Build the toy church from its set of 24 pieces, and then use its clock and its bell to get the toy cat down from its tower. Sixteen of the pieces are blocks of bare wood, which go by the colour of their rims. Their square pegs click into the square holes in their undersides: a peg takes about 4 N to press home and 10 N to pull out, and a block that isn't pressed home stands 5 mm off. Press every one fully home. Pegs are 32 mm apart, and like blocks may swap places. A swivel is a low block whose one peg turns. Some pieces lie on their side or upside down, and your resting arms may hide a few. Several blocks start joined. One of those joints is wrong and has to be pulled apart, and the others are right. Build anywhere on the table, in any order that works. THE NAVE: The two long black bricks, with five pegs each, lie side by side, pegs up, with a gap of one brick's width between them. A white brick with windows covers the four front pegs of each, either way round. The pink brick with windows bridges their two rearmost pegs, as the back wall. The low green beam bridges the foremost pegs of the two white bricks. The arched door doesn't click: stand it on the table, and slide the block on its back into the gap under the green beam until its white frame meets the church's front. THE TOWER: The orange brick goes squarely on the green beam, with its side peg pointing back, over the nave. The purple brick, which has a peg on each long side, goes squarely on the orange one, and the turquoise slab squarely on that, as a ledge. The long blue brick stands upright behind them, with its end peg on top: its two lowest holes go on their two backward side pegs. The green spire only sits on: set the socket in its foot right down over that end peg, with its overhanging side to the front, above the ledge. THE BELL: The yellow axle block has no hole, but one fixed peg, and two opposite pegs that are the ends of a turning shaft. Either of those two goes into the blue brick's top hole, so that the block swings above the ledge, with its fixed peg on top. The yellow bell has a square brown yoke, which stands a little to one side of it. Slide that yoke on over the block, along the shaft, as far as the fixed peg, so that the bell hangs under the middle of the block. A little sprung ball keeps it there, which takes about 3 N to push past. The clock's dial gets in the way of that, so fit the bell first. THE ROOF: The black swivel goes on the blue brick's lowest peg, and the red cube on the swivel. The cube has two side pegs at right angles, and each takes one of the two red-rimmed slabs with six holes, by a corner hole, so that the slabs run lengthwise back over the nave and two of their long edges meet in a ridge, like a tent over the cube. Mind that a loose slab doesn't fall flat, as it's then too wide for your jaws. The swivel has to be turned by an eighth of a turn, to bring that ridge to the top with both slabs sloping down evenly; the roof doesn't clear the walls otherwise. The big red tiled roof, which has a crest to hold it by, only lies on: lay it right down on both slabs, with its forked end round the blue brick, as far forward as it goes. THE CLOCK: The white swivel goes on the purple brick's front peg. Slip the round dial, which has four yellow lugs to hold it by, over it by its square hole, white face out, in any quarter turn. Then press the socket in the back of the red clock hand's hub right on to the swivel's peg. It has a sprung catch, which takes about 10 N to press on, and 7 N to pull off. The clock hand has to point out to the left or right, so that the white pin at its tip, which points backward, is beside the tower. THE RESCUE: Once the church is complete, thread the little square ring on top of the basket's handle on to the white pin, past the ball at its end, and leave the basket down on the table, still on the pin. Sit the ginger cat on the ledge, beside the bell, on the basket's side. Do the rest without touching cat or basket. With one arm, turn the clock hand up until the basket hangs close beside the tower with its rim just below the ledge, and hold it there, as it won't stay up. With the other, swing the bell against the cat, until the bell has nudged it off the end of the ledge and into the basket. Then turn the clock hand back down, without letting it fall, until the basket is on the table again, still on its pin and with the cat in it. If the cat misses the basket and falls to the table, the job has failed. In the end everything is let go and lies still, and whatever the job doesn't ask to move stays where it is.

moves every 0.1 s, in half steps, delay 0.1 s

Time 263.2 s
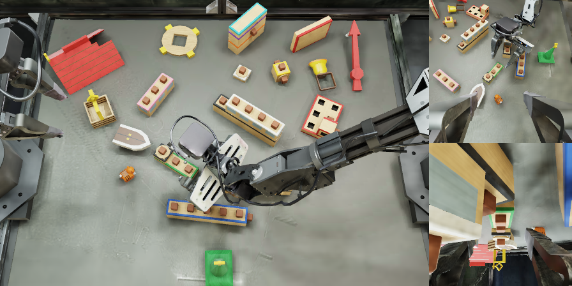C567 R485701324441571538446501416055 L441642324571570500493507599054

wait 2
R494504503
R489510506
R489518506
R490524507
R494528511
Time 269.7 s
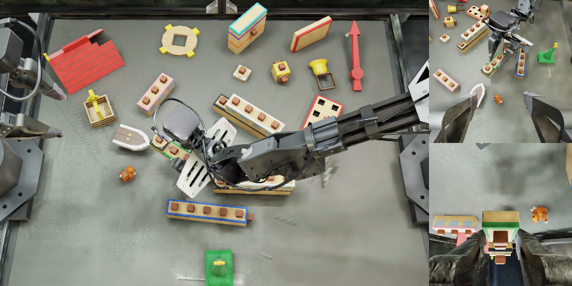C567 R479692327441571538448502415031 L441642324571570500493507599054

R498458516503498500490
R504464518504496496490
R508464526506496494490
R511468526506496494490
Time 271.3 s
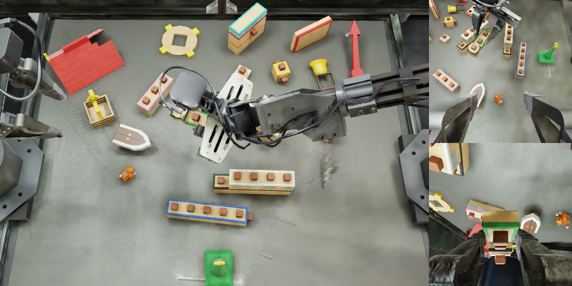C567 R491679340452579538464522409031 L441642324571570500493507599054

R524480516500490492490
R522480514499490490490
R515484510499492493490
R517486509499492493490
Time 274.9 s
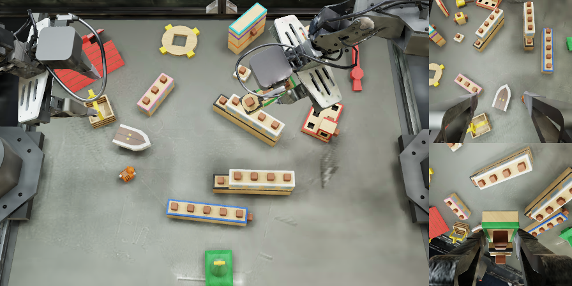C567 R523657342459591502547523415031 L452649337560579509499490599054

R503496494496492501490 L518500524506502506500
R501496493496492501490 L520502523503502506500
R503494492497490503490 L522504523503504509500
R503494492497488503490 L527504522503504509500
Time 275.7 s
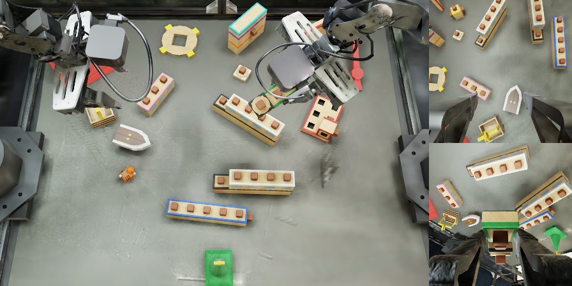C567 R526653340456590495559524423031 L460654343550586508508486599054

R501496493497490503490 L520502517501504507500
R500494492496488504490 L522504514499506507500
R503494492496488504490 L524506516499506507500
R501494493496490504490 L524508516497504508500
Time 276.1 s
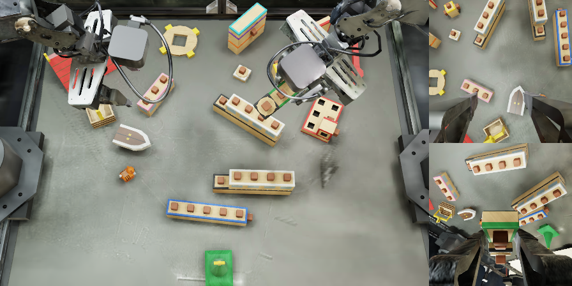C567 R527652339454589491564526427031 L464657345544589506513487598054

R502494490496490504490 L525506514497504508500
R502496490497488503490 L525506514497504508500
R500496492497488503490 L522504512499506507500
R500496492497490503490 L521508513499506507500
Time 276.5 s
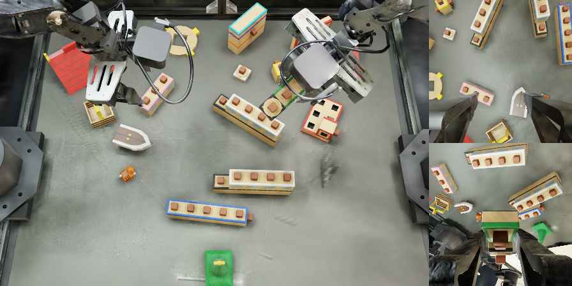C567 R528650338453587488568528433031 L469660347538592503517490598054

R499496493496492504490 L520510512497506506500
R500494492496490504490 L520510514497504506500
R500496492496490504490 L520510514499504504500
R500496492496490504490 L521510513499504504500
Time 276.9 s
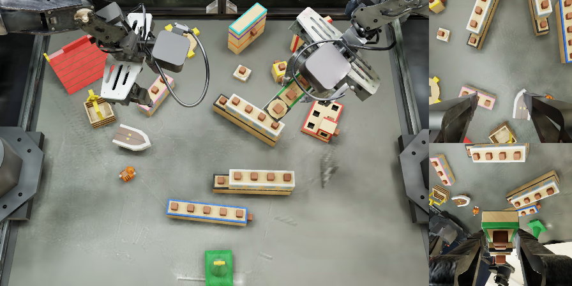C567 R529648337451586485572530437031 L473664348532595500522493597054

R500496492497490503490 L521510513496506504500
R499496493496490504490 L522508512496506504500
R499498493494492503490 L518506513497504503500
R499496493496492504490 L521504510497504503500
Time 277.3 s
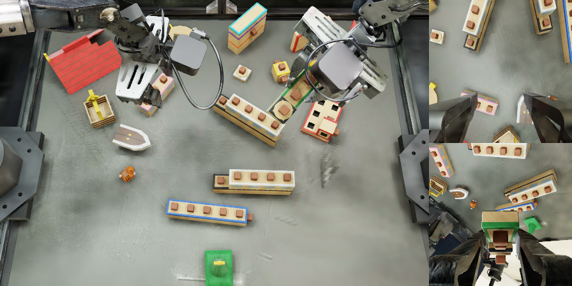C567 R531646335450585482575532442031 L476668350528596497526496596054

R497496491497492503490 L522504512499506501500
R499496490497490503490 L522504512499506501500
R497496491496490504490 L524502513497506500500
R497496491496490504490 L524504513499506501500
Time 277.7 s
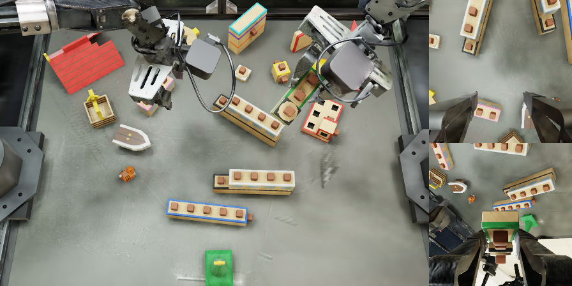C567 R532644334449583480577535447031 L480672351524597494530498595054

R499498493496492504490 L524504510499506501500
R497494491497492506490 L524502510499506501500
R497496491496492504490 L524500510497506500500
R496496493496492504490 L527500510499506499500
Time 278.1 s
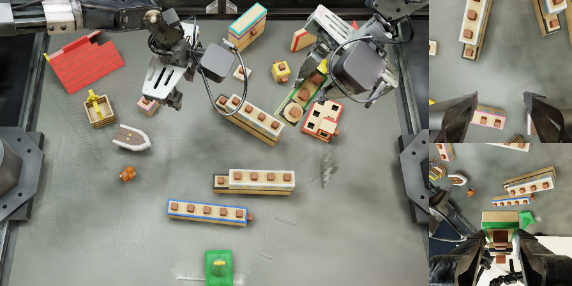C567 R533642333447582477579538452031 L485676352520598492534501594054

R497496494496492504490 L528498509500506497500
R497496491496490504490 L527498510499506496500
R499496490496490504490 L528496509499506496500
R497496491497492506490 L531496509499506496500
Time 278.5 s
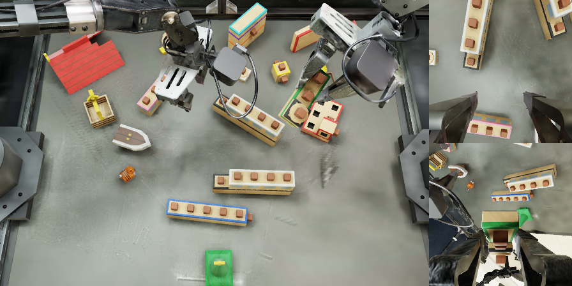C567 R533640332446580474581541457031 L489680353518598490538502592054

R496496493497492506490 L531494509500506497500
R496496493497492506490 L530492507500508497500
R497498491496492504490 L530492507499508496500
R497498491497492503490 L530490505500508494500
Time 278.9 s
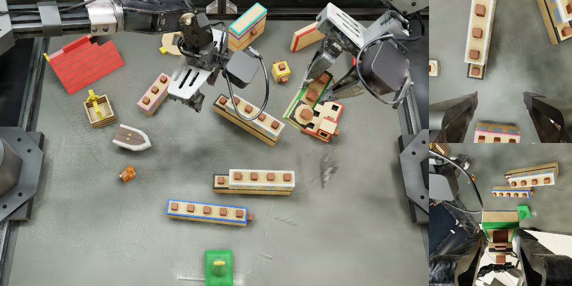C567 R534639331444578472581545462031 L494683354516598489542503591054

R496496493496492504490 L534488503500508494500
R496496493497490506490 L534486503501508493500
R496496493497490506490 L534486503500508492500
R497494491497490506490 L535484502500508492500
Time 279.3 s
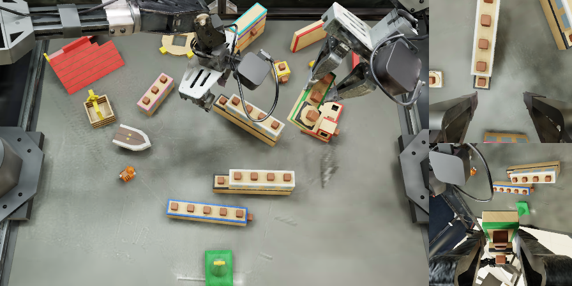C567 R535637330442576470581549468031 L499685356516598488546504589054

R497496491496492504490 L534484498500508492500
R496494493496492504490 L533484499501508493500
R494500494494494503490 L528482498501508493500
R493502496494496503490 L527480493501508493500
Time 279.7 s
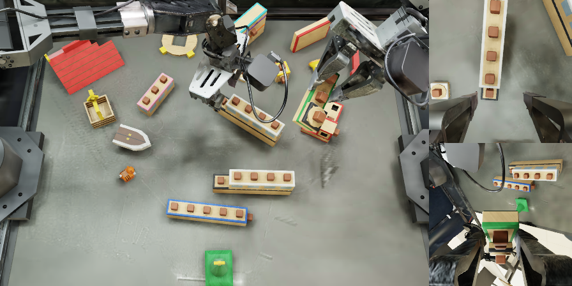C567 R536635329441574468581553473031 L504687357517598487549503587054

R493504499 L526478492500508492500
R490504498 L526476492500508492500
R490508498494500497490 L523474495500506492500
R490506498 L521474493501506493500
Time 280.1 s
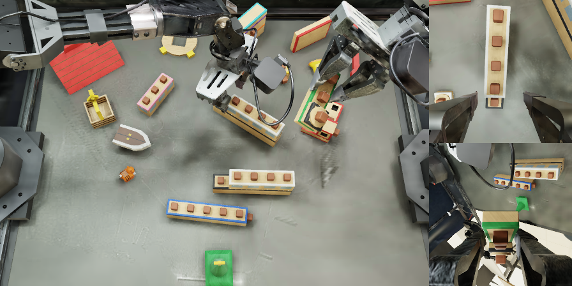C567 R536634328441573467580554474031 L508689357518597487552502585054

R492506500 L520474492501506493500
R494502500 L520474492501506493500
R496498501 L518474493501504493500
R497496500 L517472495501504493500
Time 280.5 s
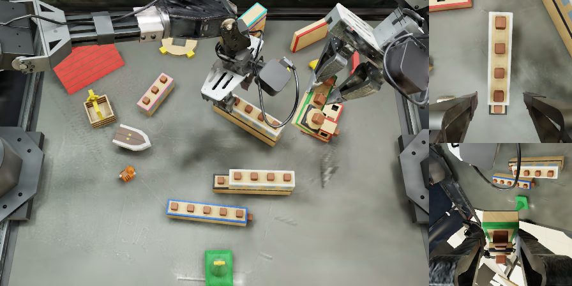C567 R536636328442573465581552473031 L510690357518597486554502584054

R499496501 L516472493500506492500
R499496501 L514472495500506492500
L514472495501504493500
L511478494501502493500
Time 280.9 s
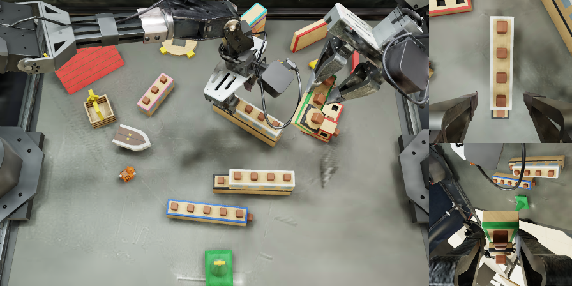C567 R535635328441573465581552473031 L512690356519597486555501583054

L513478493501502493500
L511478492501502493500
L510480493501502493500
L510480493501502493500
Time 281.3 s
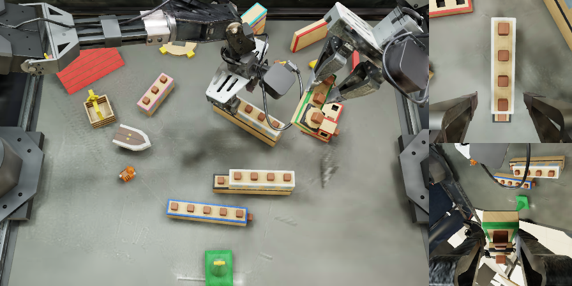C567 R535635328441573465581552473031 L513692356519597486555501583054

L510478493500502494500
L507476493500502494500
L506470494500502494500
L507468493501502493500
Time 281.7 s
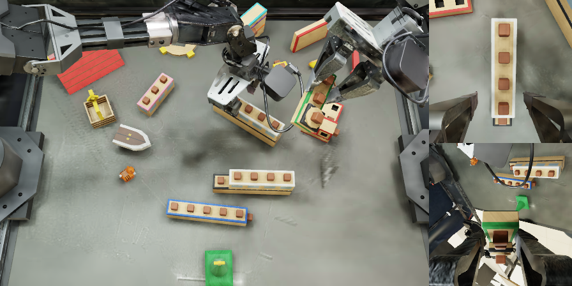C567 R535635328441573465581552473031 L513693356519597486555501583054

L506470494500502494500
L507468493500502494500
L504470496501502493500
L506472497501502493500
L503480497
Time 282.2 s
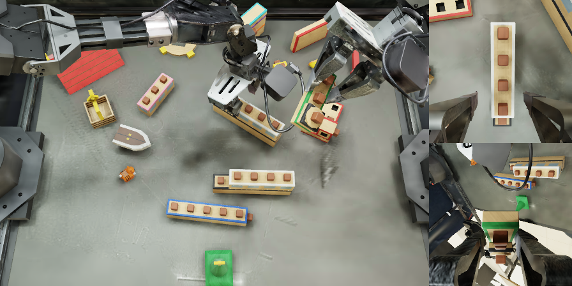C567 R535635328441573465581552473031 L514691356520597486556500583054

L499492499
L499496501
hold
hold
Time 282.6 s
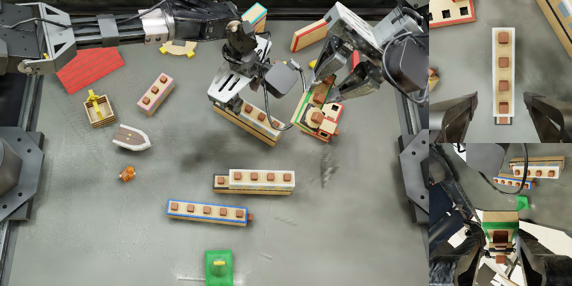C567 R535635328441573465581552473031 L515689355522597486556499583054

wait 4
L501510499
L503522497
L504526499
L506528494
L506532494
L504538493
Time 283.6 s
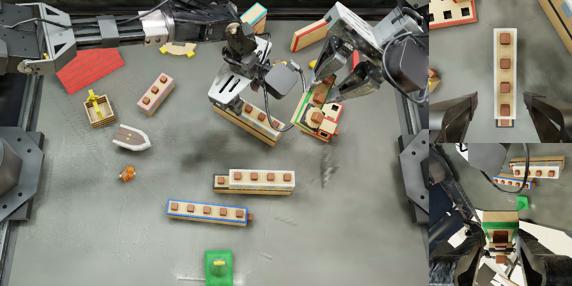C567 R535635328441573465581552473031 L515690356524596487556497583054

L501542493
L501540493
L503540492
L503540494
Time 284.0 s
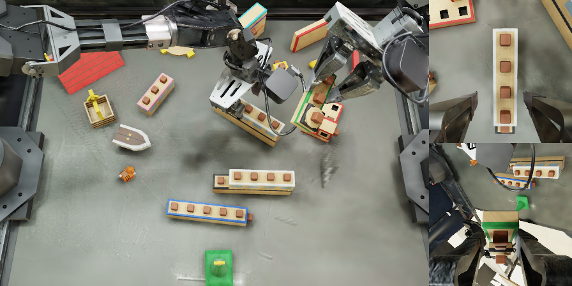C567 R535635328441573465581552473031 L516693355524596487556497583054

L501534493
L501534493
L501534493
L500534494
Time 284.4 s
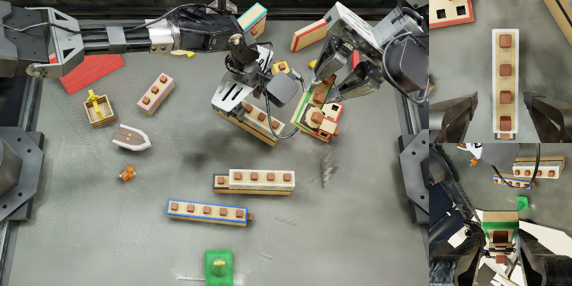C567 R535635328441573465581552473031 L517696355524596487556497583054

L499528496
L499524496
L497522494
L497522497
